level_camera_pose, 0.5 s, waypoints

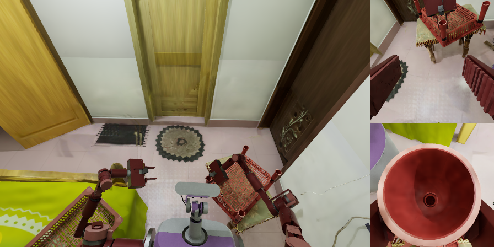R 188 1261 604, -56 81 -16, -31 -2 95, 38. L -192 1005 526, 76 58 30, 22 21 -95, 62. Camera 1427, 1 72 69, 100 -1 0
R547815401444581484469498595038 L452751381576558530522521405062

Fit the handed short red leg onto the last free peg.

R547816401444581484469497595000
